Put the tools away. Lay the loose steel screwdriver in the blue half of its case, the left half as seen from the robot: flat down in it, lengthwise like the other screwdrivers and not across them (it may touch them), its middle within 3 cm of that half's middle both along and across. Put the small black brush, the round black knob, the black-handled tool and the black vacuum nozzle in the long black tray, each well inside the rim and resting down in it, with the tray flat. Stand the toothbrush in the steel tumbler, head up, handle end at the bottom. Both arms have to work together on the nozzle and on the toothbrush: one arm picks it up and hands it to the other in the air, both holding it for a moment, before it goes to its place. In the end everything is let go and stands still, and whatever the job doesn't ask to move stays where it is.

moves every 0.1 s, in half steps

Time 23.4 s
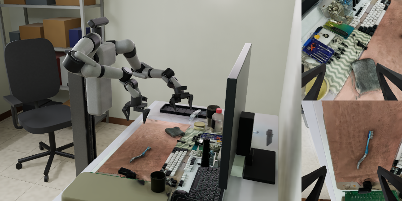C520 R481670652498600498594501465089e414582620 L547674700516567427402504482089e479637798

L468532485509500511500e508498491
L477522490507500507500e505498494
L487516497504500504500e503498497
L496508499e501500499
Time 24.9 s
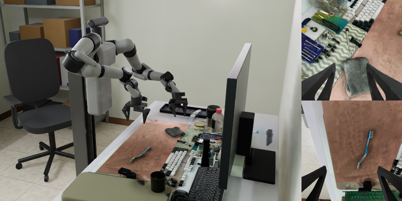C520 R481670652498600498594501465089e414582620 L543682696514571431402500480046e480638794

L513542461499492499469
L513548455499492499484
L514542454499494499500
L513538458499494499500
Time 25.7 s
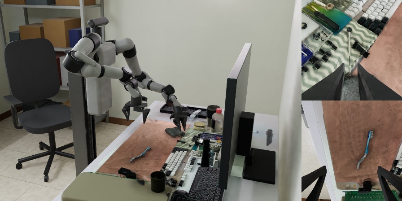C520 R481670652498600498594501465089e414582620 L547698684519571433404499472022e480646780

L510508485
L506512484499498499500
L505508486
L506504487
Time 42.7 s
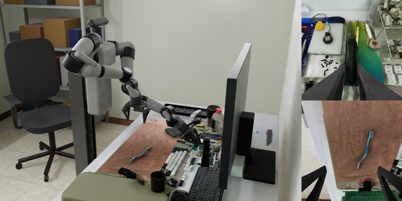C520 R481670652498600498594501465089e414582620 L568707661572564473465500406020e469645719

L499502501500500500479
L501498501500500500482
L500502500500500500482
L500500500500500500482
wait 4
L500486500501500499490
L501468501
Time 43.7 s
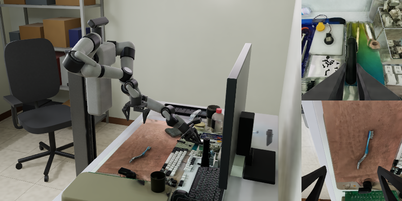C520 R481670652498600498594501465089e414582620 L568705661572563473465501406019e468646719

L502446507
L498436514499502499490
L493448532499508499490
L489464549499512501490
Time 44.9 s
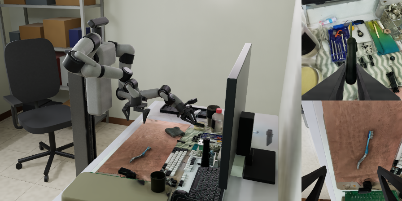C520 R481670652498600498594501465089e414582620 L564689693564562455442501418019e457663749

L486504570500516500490
L486506570501516501490
L487502572500514500490
L487500569500516500490
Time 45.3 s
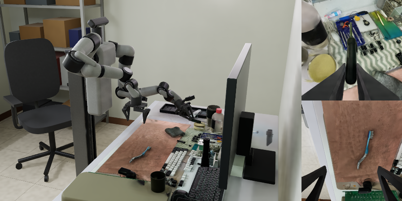C520 R481670652498600498594501465089e414582620 L562690708559563449434501425019e455664763

L487502569500514500490
L489500567500512500490
L487498566500508500490
L487500566500506500490
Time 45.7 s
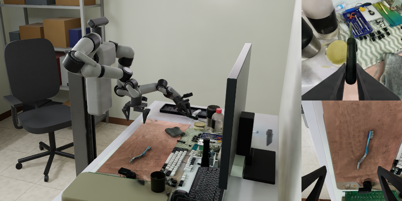C520 R481670652498600498594501465089e414582620 L560691723555563446430501429019e451664774

L486500565
L486502565e474494541
L486500565499498499490e474494536
L487500566500496500490
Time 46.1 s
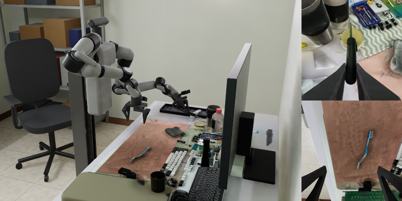C520 R481670652498600498594501465089e414582620 L558691738556563447431501428019e446663781

L486502565500494500490
L487502563499492499490
L487502563497488500490
L487502563497486500490
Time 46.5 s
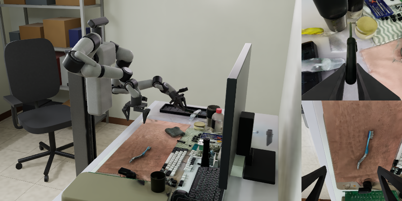C520 R481670652498600498594501465089e414582620 L556692752560563452437501423019e440663783

L487500563497486500490
L487500563497486500490
L488500562499486499490
L488498562499486499490
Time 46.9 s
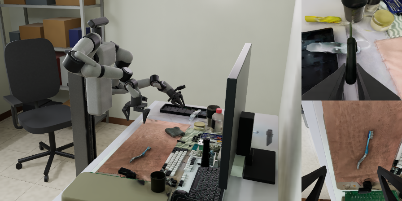C520 R481670652498600498594501465089e414582620 L554692765565563458445502417019e436664782

L488500564497486500490
L488500564497486500490e483498504
L490506563497486500490e486498504
L489514570500484500490
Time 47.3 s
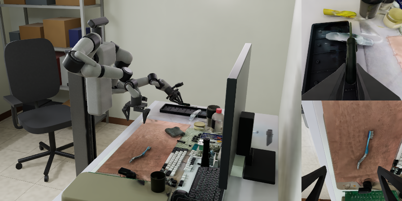C520 R481670652498600498594501465089e414582620 L552692780569562464454501411019e433663782

L489520573500484500490
L490524569500484500490
L491518540499490501490
L493524529497492500490
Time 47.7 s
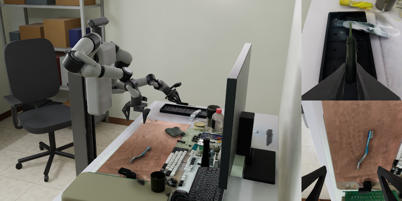C520 R481670652498600498594501465089e414582620 L551695790572563470461501408019e431663782

L496532529499492499490
L494538534500490500490
L498518520
L498516511
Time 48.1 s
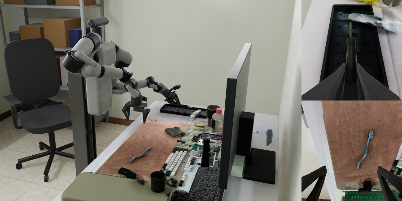C520 R481670652498600498594501465089e414582620 L550701794573563472464500407019e431664781

L499520510
L499526507
L499522504
L500518500
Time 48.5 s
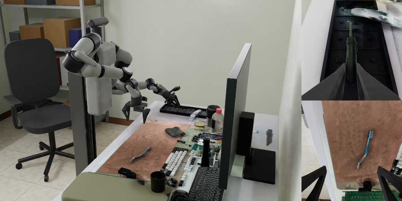C520 R481670652498600498594501465089e414582620 L550704796573563473465501406019e431664781

L500518500
L501518501
L501516499
L501510501
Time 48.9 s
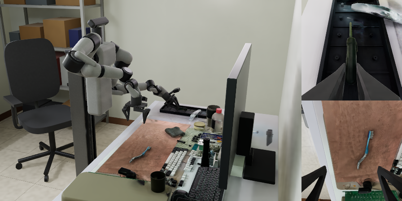C520 R481670652498600498594501465089e414582620 L550707796573563473465501406019e431664780

L500506500
hold
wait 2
L503502500500498500516
L501502499500498500516
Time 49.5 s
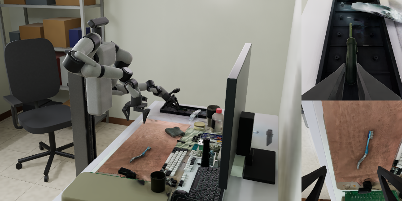C520 R481670652498600498594501465089e414582620 L550707796574562474466501406025e431664780

L500502500500500500514
hold
hold
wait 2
L500484500
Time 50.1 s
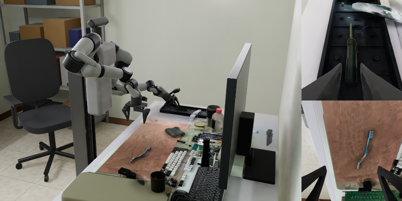C520 R481670652498600498594501465089e414582620 L550708796574562474466501406033e431664780

L499468501500502497500
L499446486501502499500
L497436479
L499446456502502504500
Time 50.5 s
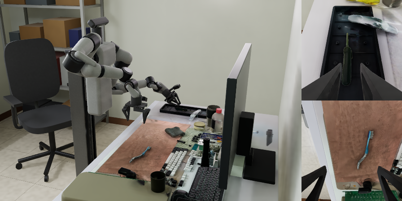C520 R481670652498600498594501465089e414582620 L550698793573563474466501406033e430664780

L497462446502502507500
L496478435503504508500
L497482434505502507500
L496490435505500507500
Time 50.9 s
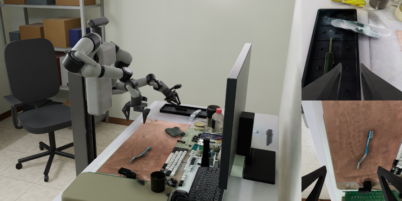C520 R481670652498600498594501465089e414582620 L548695781569567473464500407033e430664780

L499490435506502505500
L499490435505502507500
L499490435505500507500
L502488435504500504500
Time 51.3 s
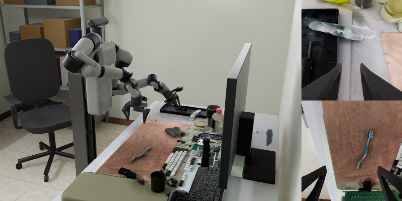C520 R481670652498600498594501465089e414582620 L547695765564573474462501407033e434665778

L500490436504502504500e526500501
L500490436505502507500e528500501
L500490433505502507500
L502488435504502504500
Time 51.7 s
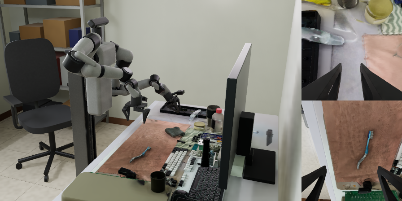C520 R481670652498600498594501465089e414582620 L547696751559577475460501408033e439665776

L500490436503500505500
L499494435505500507500
L502496435505500507500
L499502438503500508500
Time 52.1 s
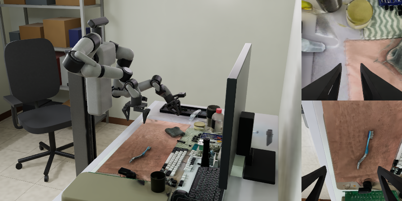C520 R481670652498600498594501465089e414582620 L546695736555580477459502409033e445666770

L500500436503500508500
L499500435505500507500
L499500435503500505500
L497504436503500508500
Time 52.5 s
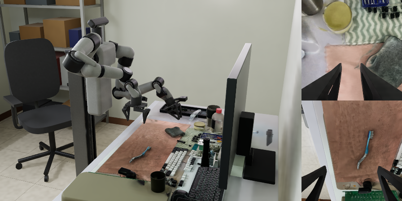C520 R481670652498600498594501465089e414582620 L545696722550584478457502410033e450665761

L499504435503500508500
L499502432502500507500
L499502432503500508500
L497504434503500508500
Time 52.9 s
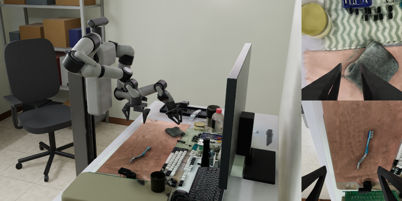C520 R481670652498600498594501465089e414582620 L544698710546587480457502410033e454664752

L499502432503500508500
L497504434503500508500
L497502431503500508500
L498500429503502508500
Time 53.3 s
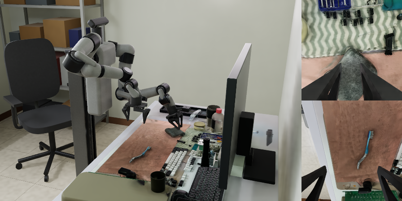C520 R481670652498600498594501465089e414582620 L543700695539590482456501410033e458660739

L498500429502502507500
L502496459
L502498464500500503500
L503500463503500503500
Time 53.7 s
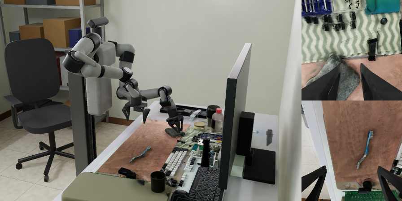C520 R481670652498600498594501465089e414582620 L542701685535592483454501411033e460657732

L501500456502500504500
L504496477e502484467
L503496481e498486472
L497502476499500504500
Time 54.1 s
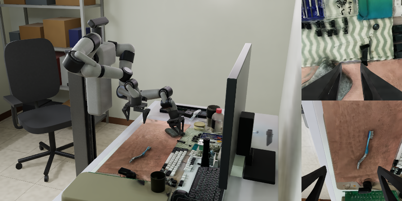C520 R481670652498600498594501465089e414582620 L543701680535593485455502411033e461653726

L494504473498500506500
L500500482
L505498488500498500500
L502502491
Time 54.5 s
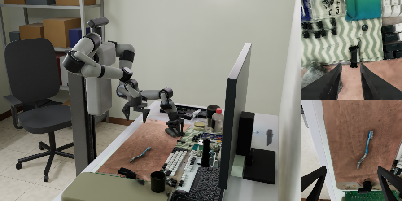C520 R481670652498600498594501465089e414582620 L542701675533593483454500411033e461652723

L504500490501500501500
L505498491
L505498497
L504500501e499492489
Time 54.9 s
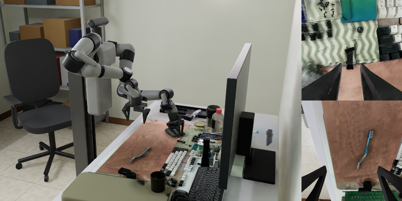C520 R481670652498600498594501465089e414582620 L542701672532593483453500412033e462650721

L504500504e498494490
L497502497
L496504499
L497504500
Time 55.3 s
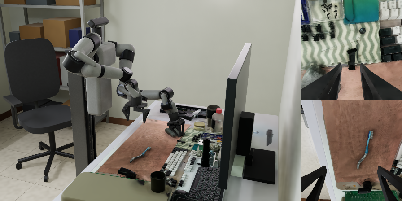C520 R481670652498600498594501465089e414582620 L543701673533593485454502411033e462650720

hold
hold
hold
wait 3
L504512498500498503500
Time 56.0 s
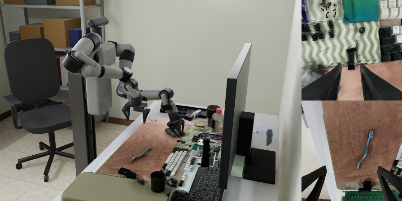C520 R481670652498600498594501465089e414582620 L542701673532593484454501411033e462650720

L508522497
L509522492500500503500
L512514492
L511508494
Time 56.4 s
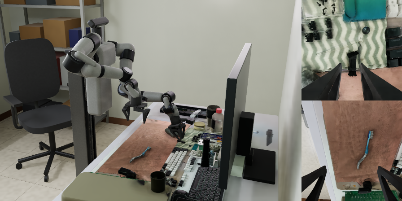C520 R481670652498600498594501465089e414582620 L544707673530594484455499411033e464648719

L505508494
L503510497
L503506497
L503504497
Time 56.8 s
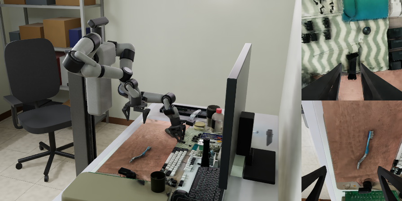C520 R481670652498600498594501465089e414582620 L544709673530594484455499411033e464648719

L503504497
L503504497
L503504497
L501506499
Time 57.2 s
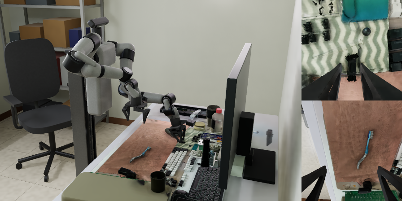C520 R481670652498600498594501465089e414582620 L544709672530594484455499411033e464648719

L500508500
L500508500
L500506500
L499506499
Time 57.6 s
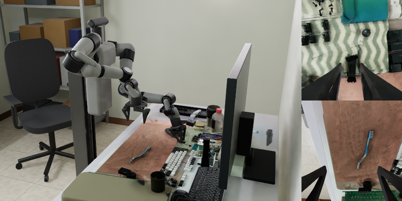C520 R481670652498600498594501465089e414582620 L545709672531594484455499411033e464648719

L499506499
L499504499
L499506499
L499506499
L499506499
L499506501501500501476
L499506501501500501476
L496506496499502501487
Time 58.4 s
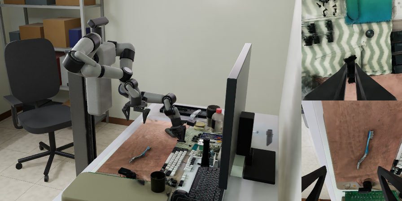C520 R481670652498600498594501465089e414582620 L545709673531594485455500411014e465648719

L493506493
L493506493
L494506495
L493506493499502501505
L493506493
L494506495
L494506495
L494506495
L494506495
L493506493
L493506493
L494506495
L497490497497504497500
L500472500495506493500
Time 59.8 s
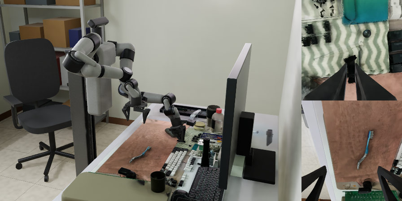C520 R481670652498600498594501465089e414582620 L545708672532593483454499411014e464649721

L505450510491510486500
L510434516489516479500
L508442536490518481500
L508460555493516486500
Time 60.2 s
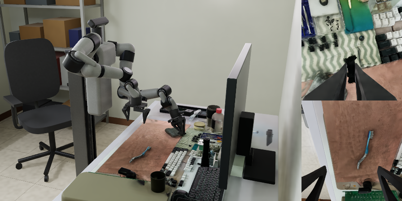C520 R481670652498600498594501465089e414582620 L546697674539587471445497417014e462655729

L513470567498514490500
L514472569498512490500
L517476568499512492500
L514486571501512496500
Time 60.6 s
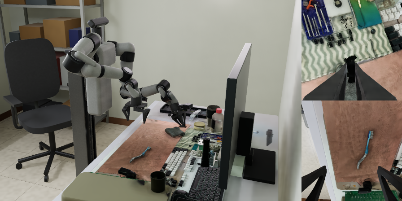C520 R481670652498600498594501465089e414582620 L548693689540584464436497423014e464660748

L518488577501510496500
L517486574501508496500
L516490573501508496500
L517488571501510496500
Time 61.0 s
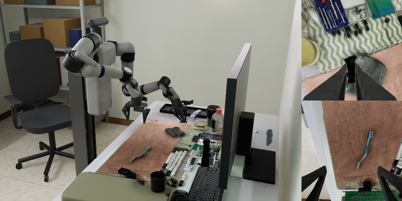C520 R481670652498600498594501465089e414582620 L550692703538584461432498427014e466660763

L517488571501508496500
L519488570501508496500
L517488566500506497500e507484568
L514494569
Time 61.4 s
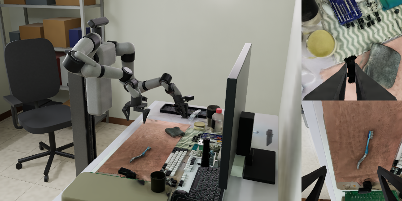C520 R481670652498600498594501465089e414582620 L553691715536583458428496430014e467658775

L517492574504502498500
L516492570
L513496564504500501500
L511498566506496502500
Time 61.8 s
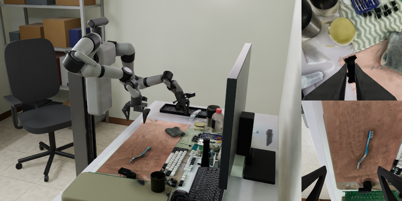C520 R481670652498600498594501465089e414582620 L557691732536585461429498430014e467654785

L513500567504494504500
L513502570504492504500
L511506569506490505500
L511510569507488507500
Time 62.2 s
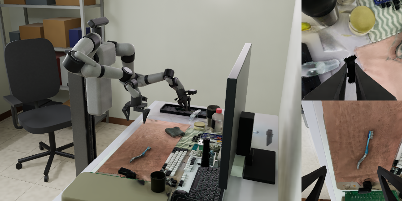C520 R481670652498600498594501465089e414582620 L560691745536587466433498426014e467652790

L513510570506488508500
L513508570506486508500
L514504571507486507500
L516502567507486507500
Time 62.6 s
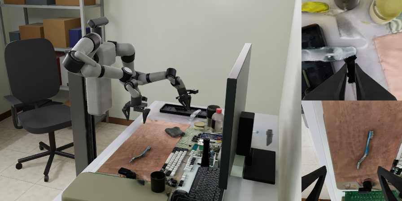C520 R481670652498600498594501465089e414582620 L561693757534590471440498420014e468650793

L516506570507486507500
L516508570506488508500
L516514567506488508500e515478516
L517518566506488505500
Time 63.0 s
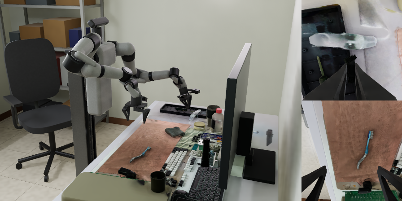C520 R481670652498600498594501465089e414582620 L564697772529593478448496415014e470647795

L515508540506492500500
L512516532506494500500
L513524528506496500500
L510530531507494501500
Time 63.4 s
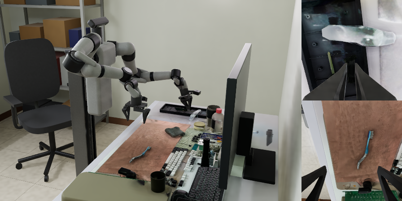C520 R481670652498600498594501465089e414582620 L565701779529594481451497413014e471646796

L508514515
L510510504
L508514499
L504520501
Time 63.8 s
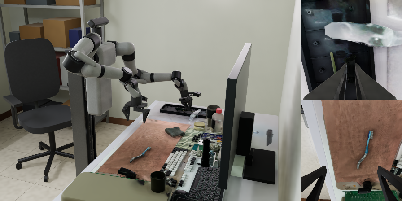C520 R481670652498600498594501465089e414582620 L566705781529594482453498412014e472647794

L503516500
L501516501
L503514500
L501516501
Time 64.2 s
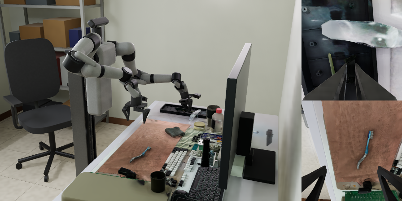C520 R481670652498600498594501465089e414582620 L566708781529594482453498412014e472647793

L504516501
L501510501
hold
L506498500
